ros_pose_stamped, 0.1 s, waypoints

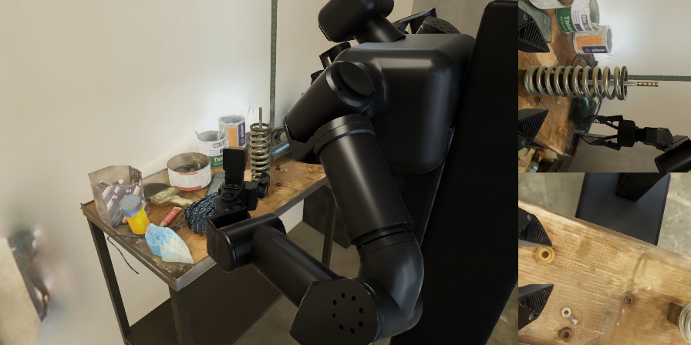R 328 -281 92, -7 27 -96, 97 25 1, 40. L 278 99 176, 50 -85 -17, -86 -50 0, 61. Camera -261 720 648, 55 -67 -49, -77 -63 0
right_pose: {position: {x: 0.3280, y: -0.2813, z: 0.0919}, orientation: {x: -0.604, y: -0.784, z: -0.089, w: 0.112}}
right_gripper: {position: 0.0397}
left_pose: {position: {x: 0.2779, y: 0.0994, z: 0.1759}, orientation: {x: 0.663, y: -0.381, z: 0.559, w: 0.322}}
left_gripper: {position: 0.0605}

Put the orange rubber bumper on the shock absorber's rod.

right_pose: {position: {x: 0.3233, y: -0.2912, z: 0.0753}, orientation: {x: -0.604, y: -0.783, z: -0.095, w: 0.119}}
right_gripper: {position: 0.0409}
left_pose: {position: {x: 0.2774, y: 0.0988, z: 0.1755}, orientation: {x: 0.665, y: -0.382, z: 0.555, w: 0.321}}
left_gripper: {position: 0.0621}
